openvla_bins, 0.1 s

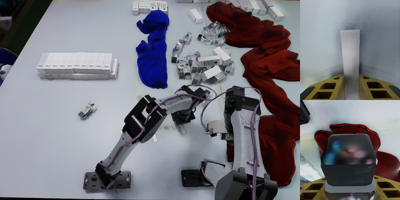R 341 146 726, 37 55 75, 15 -83 54, 34. L 155 118 922, 0 54 84, 96 -24 15, 15. Camera 867, 0 -52 -86

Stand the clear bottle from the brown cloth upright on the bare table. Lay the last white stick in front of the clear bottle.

128 128 128 128 128 128 0 128 128 128 128 128 128 82
